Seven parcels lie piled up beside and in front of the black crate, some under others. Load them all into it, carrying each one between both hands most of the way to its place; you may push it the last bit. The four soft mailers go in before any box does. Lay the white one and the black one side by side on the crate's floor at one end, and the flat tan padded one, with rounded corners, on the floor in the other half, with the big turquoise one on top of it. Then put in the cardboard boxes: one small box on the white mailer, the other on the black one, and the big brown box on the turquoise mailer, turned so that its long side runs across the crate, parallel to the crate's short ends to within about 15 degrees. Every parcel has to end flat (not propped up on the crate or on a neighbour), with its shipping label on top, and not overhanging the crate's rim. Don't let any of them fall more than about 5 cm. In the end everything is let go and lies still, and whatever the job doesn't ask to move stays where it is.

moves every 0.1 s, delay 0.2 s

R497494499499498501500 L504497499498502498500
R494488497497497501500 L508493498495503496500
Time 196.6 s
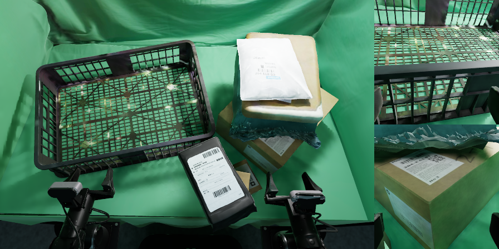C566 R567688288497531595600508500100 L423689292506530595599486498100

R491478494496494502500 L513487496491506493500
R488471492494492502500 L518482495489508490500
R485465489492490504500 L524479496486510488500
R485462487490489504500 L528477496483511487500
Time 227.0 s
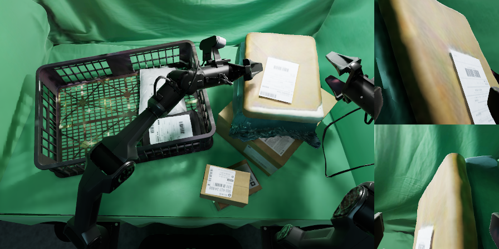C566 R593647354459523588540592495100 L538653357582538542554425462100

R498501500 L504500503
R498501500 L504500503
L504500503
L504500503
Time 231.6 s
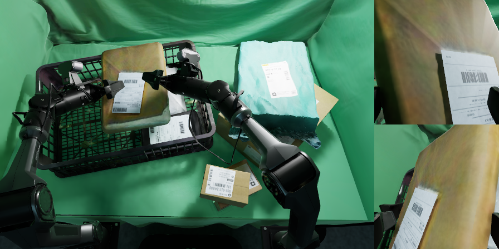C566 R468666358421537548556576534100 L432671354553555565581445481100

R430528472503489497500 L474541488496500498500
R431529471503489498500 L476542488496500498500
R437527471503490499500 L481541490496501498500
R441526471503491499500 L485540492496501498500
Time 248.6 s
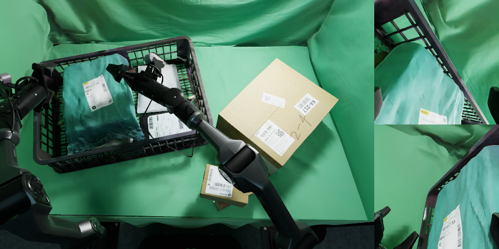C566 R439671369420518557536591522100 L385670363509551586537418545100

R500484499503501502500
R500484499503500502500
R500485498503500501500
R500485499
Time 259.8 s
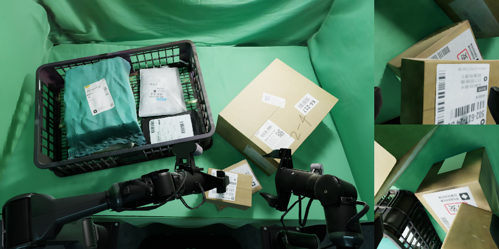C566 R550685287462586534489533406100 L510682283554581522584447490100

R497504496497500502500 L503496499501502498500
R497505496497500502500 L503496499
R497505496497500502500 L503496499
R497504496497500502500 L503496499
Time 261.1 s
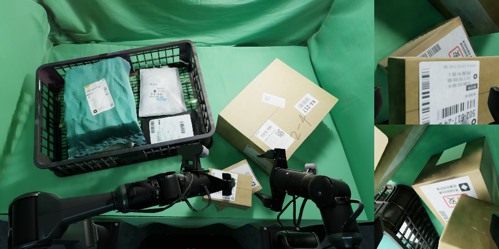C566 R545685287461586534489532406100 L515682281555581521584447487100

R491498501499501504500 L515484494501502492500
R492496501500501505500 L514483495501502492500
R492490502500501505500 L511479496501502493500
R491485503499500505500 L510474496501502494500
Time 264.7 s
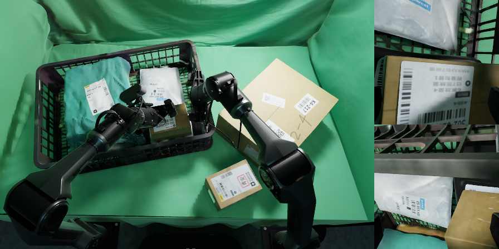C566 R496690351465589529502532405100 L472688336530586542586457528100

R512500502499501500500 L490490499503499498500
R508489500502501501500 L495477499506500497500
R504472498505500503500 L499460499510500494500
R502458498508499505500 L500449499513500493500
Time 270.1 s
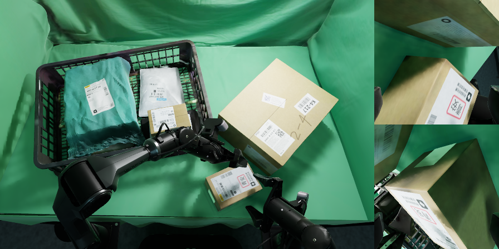C566 R543698277455566560483559421100 L529695300572569490562430466100

R498502498 L500506493497502501500
R498502498 L500506494497502501500
R498503498 L500506494497502501500
R499503499 L500506494497502501500
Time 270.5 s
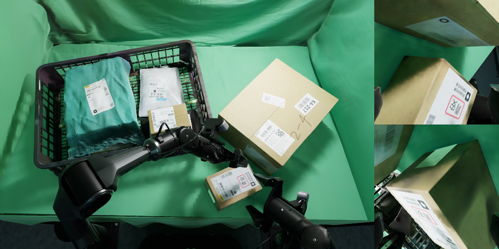C566 R543698277455566560483560422100 L529694300572568489562429466100

R499503499 L500507494498502502500
R499503498 L499507494498502502500
R498503498 L499506494497502502500
R498503498 L499507494497502502500
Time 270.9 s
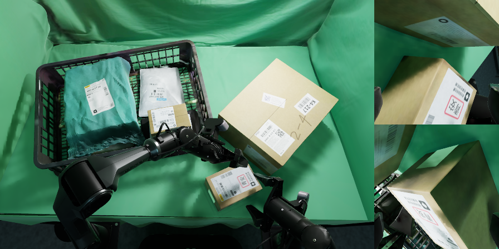C566 R543698278456566561483560422100 L530694300572568489562429466100

R494504504 L503509488497502502500
R493506509 L506512482498502502500
R494506511 L505512483498502502500
R497503514501505501500 L505511480496502502500
R498500515502505501500 L506509478496502502500
R500496513502505501500 L507508474495503501500
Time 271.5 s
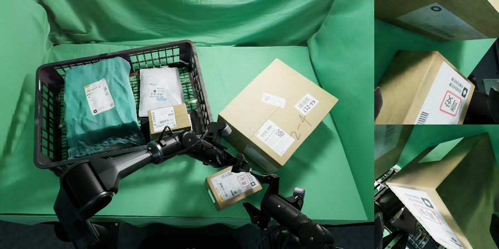C566 R541698280453565560484561422100 L531695296572568488561429465100

R501492512503504501500 L507507471494505501500
R501489510504503502500 L505503476494504501500
R502486511505503502500 L506500472494505500500
R502481511505503502500 L505495473494505500500
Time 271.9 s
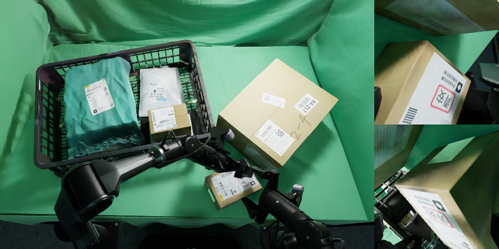C566 R540697283455563563480561424100 L533695293572568487561429465100

R501477510504502502500 L505490473494505501500
R500465510504501502500 L503477474494504501500
R500456511504500502500 L502464474494504500500
R498444513504499502500 L499450477495503500500
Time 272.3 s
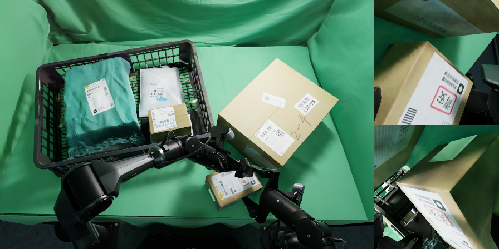C566 R540695284454563562481561423100 L533694293572568488561429465100

R496437515503499502500 L497442479495501500500
R494434520502499502500 L493437483494499501500
R492434523501500503500 L490437487494497501500
R488437529501501504500 L484440493493495501500
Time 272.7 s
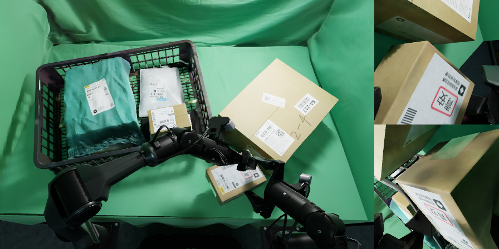C566 R539679287452563561485563424100 L532678296574567493561429465100

R484440534502502504500 L481444498493493502500
R479448542502502504500 L476452506493490502500
R475454547502502504500 L473460511494488502500
R470462554503502505500 L469470518494485502500
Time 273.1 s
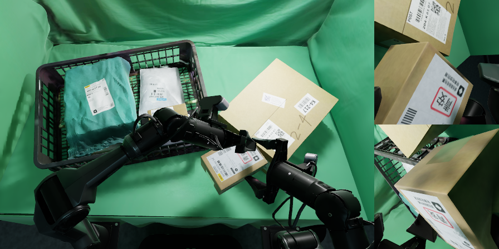C566 R535660294450563559487562422100 L527658303574567502564429470100

R466467558504502505500 L467477524494483501500
R463474562505502506500 L465484530494482501500
R460478563505502506500 L466488532494482500500
R458482563505501506500 L467493534494482499500
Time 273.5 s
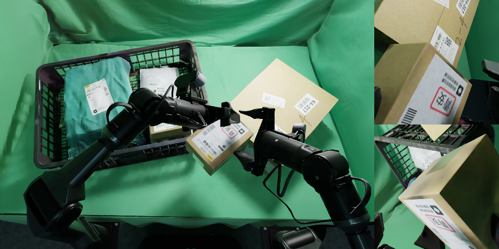C566 R526651309448564557488560421100 L514648316570569517571431484100

R457485563504501506500 L469495535494482499500
R457485561505502507500 L471497536494482498500
R456487560504502508500 L473500537494483498500
R455488559504502508500 L475506539494484498500
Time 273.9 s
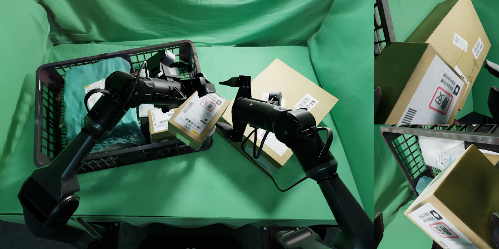C566 R515650330447564556490561421100 L499645333563569534573432502100

R453488558504501508500 L476510540494484498500
R453488556504501509500 L478513541493484498500
R452488554504501510500 L479514542493484497500
R453492549502501510500 L483518541493485497500
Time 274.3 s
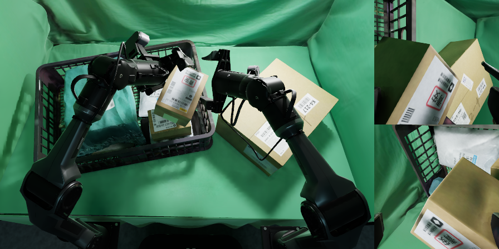C566 R504652351447562557488562422100 L486644350555569548571432517100

R454496543501501510500 L485522539493486497500
R456505535500501510500 L490530534493488498500
R458512528499500509500 L493537531493489499500
R459524522498500508500 L497546528494490499500
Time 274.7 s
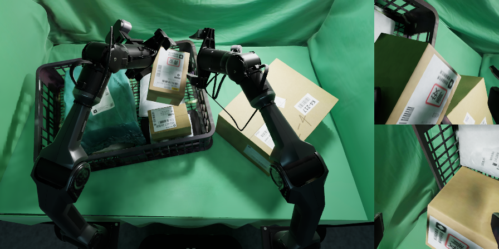C566 R495655372446559560484563424100 L475647366544570556566432532100

R460533518498500507500 L500551527495490499500
R463536511498501507500 L504554522496491499500
R465536508498501506500 L507555518496492499500
R468531504498501506500 L510550513496494499500
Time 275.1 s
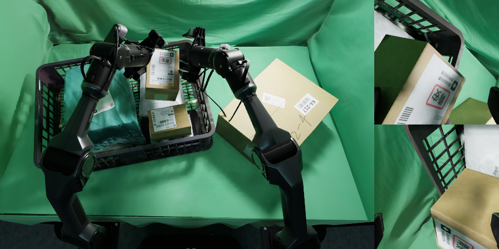C566 R490668383446559560481561423100 L468662377534574558564436544100

R469527500498501506500 L513545509496495499500
R471519497499500506500 L515537505497496499500
R472514494499500506500 L516532502497497499500
R474508492499500506500 L518526500497499499500
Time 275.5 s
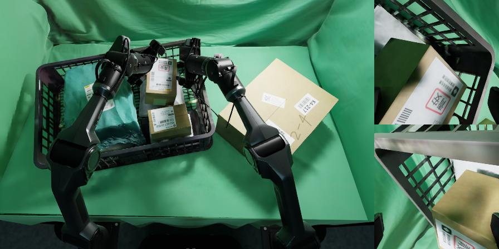C566 R487684387448562559480558421100 L465678382527577558562441551100

R475504491500500505500 L520522498
R483505494499500504500 L515521496497500499500
R490511496498500502500 L509524495495499500500
R500510500498502501500 L502524496494498501500
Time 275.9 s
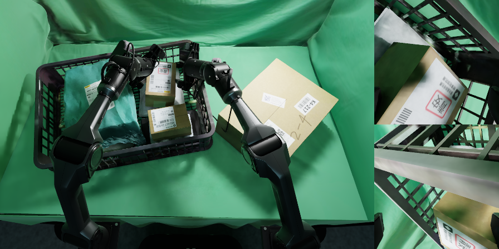C566 R486690389449561560478558422100 L464684383523578558562442553100

R510509505499503499500 L495524497494497502500
R513505506 L491519496495498502500
R515501505 L487514495495499502500
R512491503501501501500 L489501496498499501500
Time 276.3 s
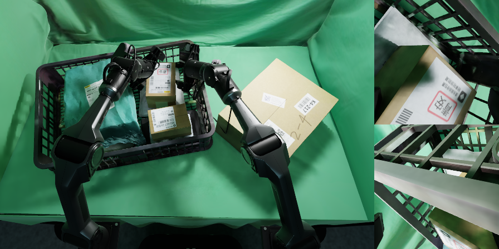C566 R487692389449562560477557421100 L464687383522579557562444555100

R507481500503501501500 L492490497501499500500
R502461499506500503500 L495473496504500499500
R499446498509500504500 L497460496507500498500
R499456498508500503500 L497470496505500499500
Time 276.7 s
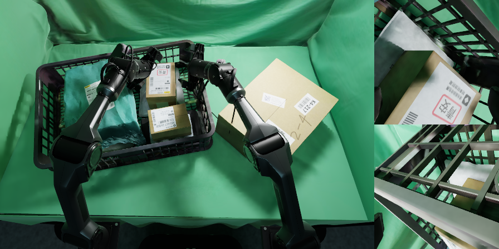C566 R491691390450562560476557421100 L461686383521579557561444556100

R499470499505500503500 L498484497
R498484499503500502500 L499496498
R499490499 L499502498
R499491499 L499502498
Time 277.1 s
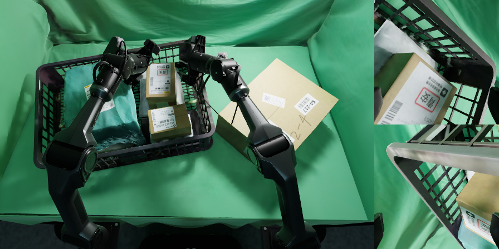C566 R491681390448557564474561425100 L461677383523575562560439552100

R499491499 L499503498
R499491499 L499503498
R499491499 L499503498
R499493499 L499503498
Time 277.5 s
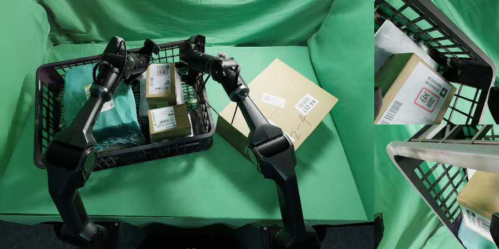C566 R490681390448557564474561425100 L461676383523575562560439552100

R499494499 L499503498
R499494499 L499502498
R499494499 L499502499
R499494499
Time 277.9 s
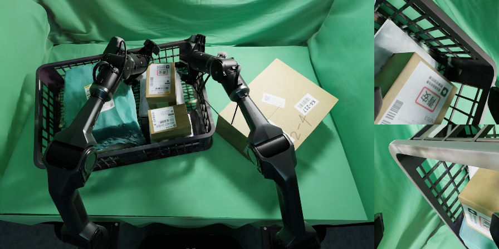C566 R490680390448556564474561425100 L461677383522575562560439552100

R499494499
R499494499
R499494499
R499495499
R499496499
hold
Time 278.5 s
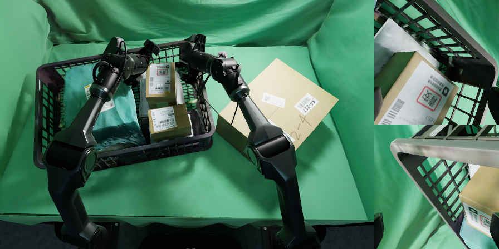C566 R490679390448556565474561426100 L461677382522576561560440552100

hold
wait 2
R508496496499499499500 L506498500501502499500
R516492492499499498500 L512495500502504497500
R529487487499499496500 L522492501503506496500
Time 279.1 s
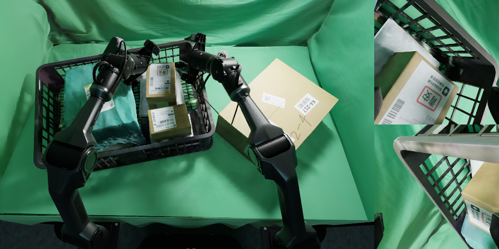C566 R491679390448556565474562426100 L461677382522576561560440552100

R541484484499499495500 L530490502504508494500
R553483479498498494500 L539489502505510492500
R560483474498498493500 L544490502506512491500
R565485469499498493500 L548490502506513490500
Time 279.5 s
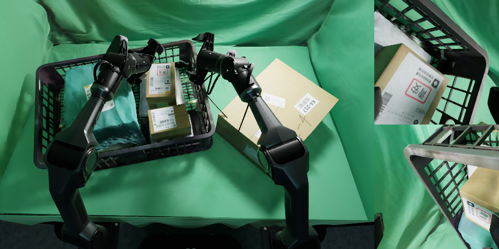C566 R499673385449558564477562425100 L466674382529573561561436547100

R567488466499498493500 L549490501507513490500
R567492463500498493500 L549490501507512490500
R567494462500499493500 L549490500507512490500
R566497460501499493500 L549490499507511490500
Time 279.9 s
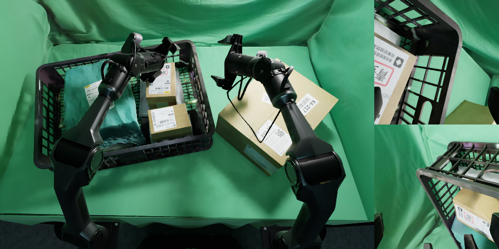C566 R521667375453561563482563425100 L480672382545567560560428535100

R566499459501500493500 L548491499507511490500
R565501457502500493500 L548492498507511490500
R563503455502501493500 L548492497507511490500
R561505454503501492500 L549493496507510490500
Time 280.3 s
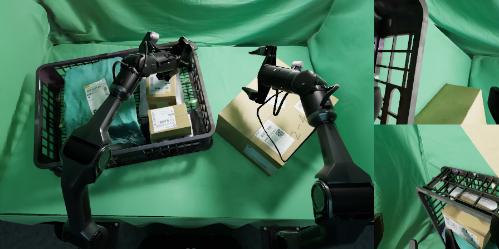C566 R544664361458564565486566426100 L495669381559558557556420523100

R560506453504502492500 L549493495507510490500
R560508452505503492500 L550494494507510489500
R559509452505503492500 L550495493507510489500
R557512453506504491500 L551497492508510489500
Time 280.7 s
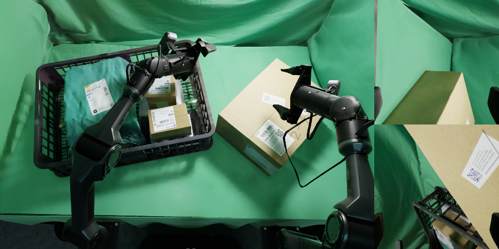C566 R566664345467564570489571430100 L510668379571547552549414511100

R556514453507505490500 L553499491508510489500
R548519460507505491500 L551504490508510489500
R541522466507504492500 L548508490507509490500
R528525479506502496500 L540514491505508492500
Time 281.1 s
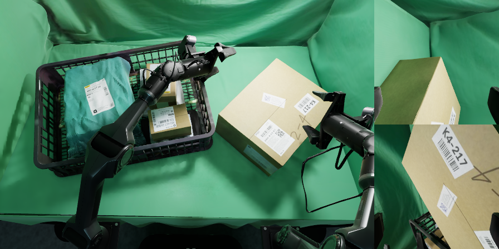C566 R586668328479561576492577436100 L527668376582534545539408498100

R520526488506500499500 L534518493504507493500
R511525498506499502500 L527520494503506494500
R508526504505499505500 L523521495503505495500
R506524507505499506500 L519519494502504496500
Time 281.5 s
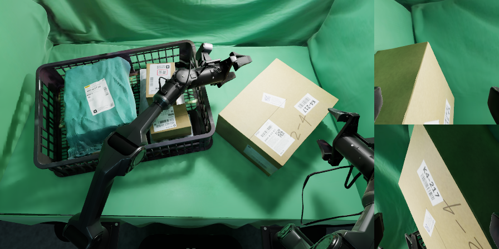C566 R597675321487557581495582442100 L539673373589524538530405490100

R505521509504499506500 L517517494502504496500
R504517509504499506500 L514512494502503497500
R502514509503499506500 L512510495501503497500
R500509506502499505500 L509505496501502498500
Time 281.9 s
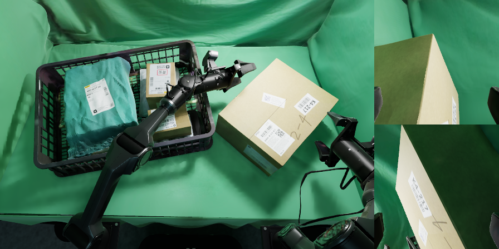C566 R599683323486552584491584446100 L544680372591520536526404486100

R499505503502499504500 L506501496
R497503501501498503500 L505499495
R497503501501498503500 L505499495
R498503500500498503500 L505499495
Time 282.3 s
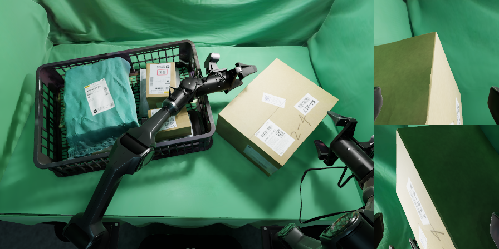C566 R600685324485550585489585448100 L546683372592518535525404485100

R498503500500499503500 L504499495
R498503500500499503500 L504499495
R498503500500499503500 L505499495
R498503500500499503500 L504500495
R498503500500499503500 L504500495
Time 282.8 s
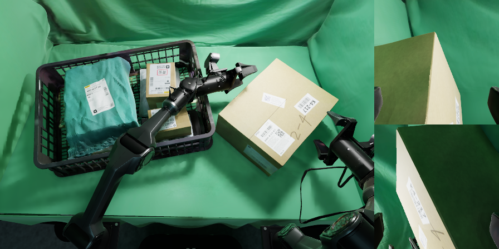C566 R600685324485550585489585448100 L546682372592518535524404484100

R498503500500499503500 L505500495
R498503500500499503500 L504500495
R498502500 L504500495
R498501501 L504500495
L504500495
L504500495
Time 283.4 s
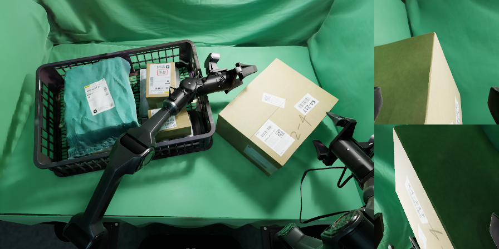C566 R600686324483550585488585448100 L546682372592517535524404484100

L504500495
R495500506 L508500491
R490500510 L512500488
R484498513501498501500 L525499473498505499500
R480497514501497502500 L535496461498508498500
R475492512503495504500 L548489438498514496500
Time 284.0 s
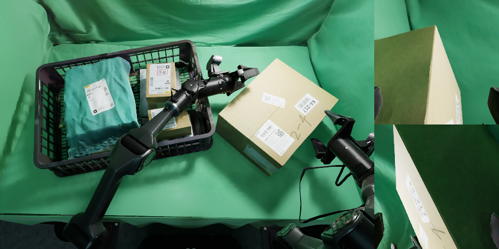C566 R598685326482549585488585449100 L548684369593518533524404485100

R472488511504493505500 L558482419497519495500
R470479512507491506500 L561460406498523491500
R466470513510490506500 L565439392499527487500
R467463511510490507500 L562435392498528487500
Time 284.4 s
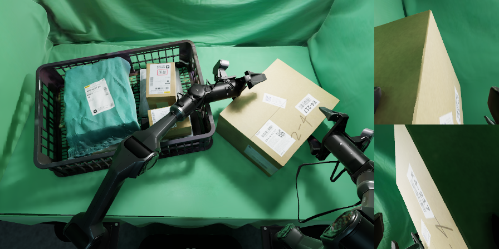C566 R595685328481549585488585449100 L553684365593518533525405483100

R467457510510491508500 L559430393497528487500
R467443508510492510500 L557420392497527486500
R466431506511492511500 L555413392497527486500
R467417504511493512500 L551404389497526487500
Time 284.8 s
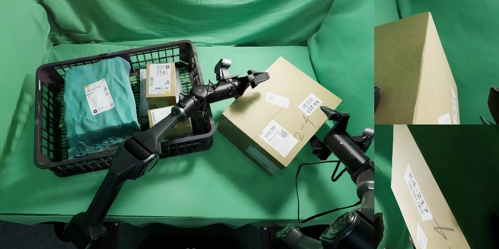C566 R596684328484550585490585449100 L554679364592516535524405480100

R467409502511493514500 L548399387497525488500
R465403501510493515500 L542398386496525489500
R462402499510493515500 L537400387496524490500
R454407499509491515500 L529409391495523492500
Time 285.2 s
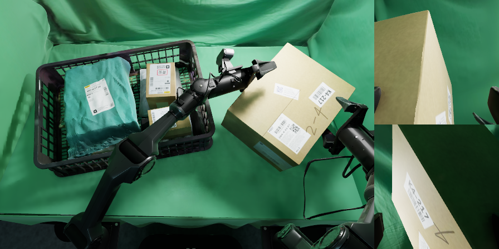C566 R600667328490546588487587453100 L554660361592510537519405477100

R448413499508489515500 L522419395494522493500
R437422501508485516500 L512432402493521494500
R428428502508482516500 L503444409492520496500
R416435503507479516500 L493455419491517497500
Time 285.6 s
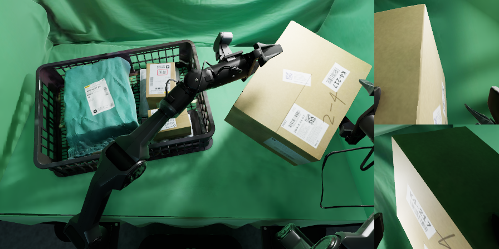C566 R601645328492542590483589457100 L549636355592504539515405474100

R408437503507476516500 L485463427491516497500
R402442503507475516500 L479470433491514497500
R401446502507474516500 L477474439492513497500
R400451502506475517500 L476478443492512497500
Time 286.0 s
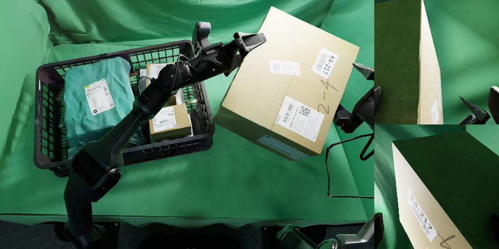C566 R588633332480540590484589457100 L533623352590504544517404476100

R402455501504475517500 L475480446492512496500
R403457502504476517500 L475481448492511496500
R405458502504478517500 L475482451492511495500
R406459502503480518500 L475482453493510495500
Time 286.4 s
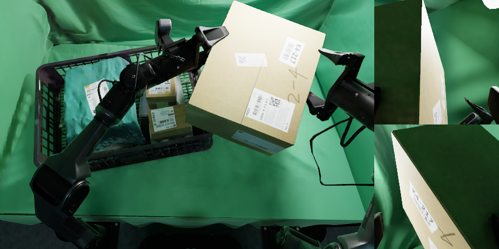C566 R567627337461538584489588455100 L510619352584507553521404480100

R407459501503481518500 L474482455493509494500
R408460500502482518500 L474483456493508494500
R409460500502484519500 L475483457493508494500
R408461499502485519500 L475485459493507493500
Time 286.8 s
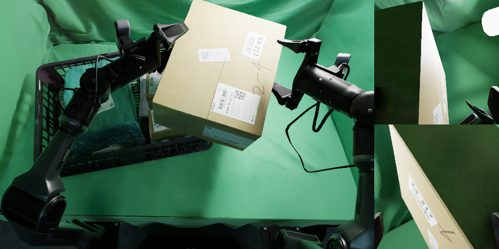C566 R545626342445537575494587452100 L487617353577509563525404484100

R408461498502486519500 L474486460493506493500
R407462495502487519500 L475490462494505493500
R407462493501488520500 L476491463494505493500
R408462491501490520500 L478494465495505493500
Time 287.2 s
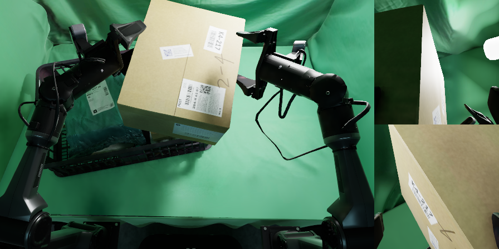C566 R522626348434535567496587450100 L464616353566511574528404489100

R408462488501490521500 L479495467495505492500
R408463485501491521500 L482496469496505492500
R408463482501492521500 L484497471497505492500
R408463479500492521500 L486498474498505492500
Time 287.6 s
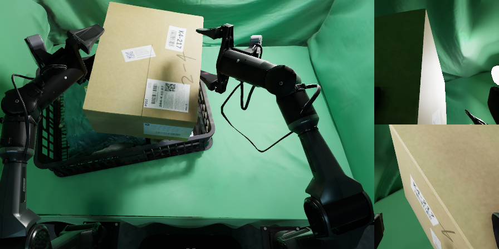C566 R499629353427532560496586450100 L440617351552513584530405496100

R408462476500492521500 L487499476498505491500
R408460472500493521500 L490499480498506491500
R408459469499493522500 L492498484499506491500
R410458466499493522500 L496500488499507490500
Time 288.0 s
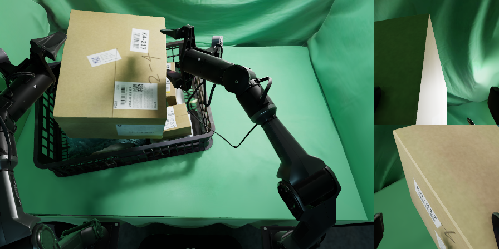C566 R477634358423528558493586450100 L418621349536515592532405503100

R412458463499493522500 L499504493499508489500
R419461459498493522500 L507513497499511489500
R425463455498494522500 L513519500499513488500
R436464453499494521500 L523523502499515488500
